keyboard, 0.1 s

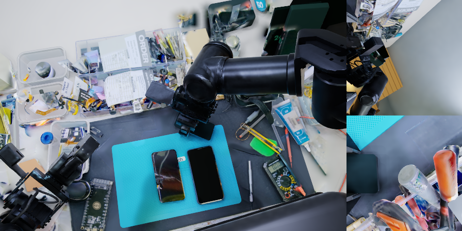R 49 879 221, 0 100 0, 43 1 90, 55. L -180 677 138, 65 0 76, 32 -91 -27, 94. Camera 890, 0 96 27, 100 0 0

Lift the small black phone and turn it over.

R> d1 r8 x21
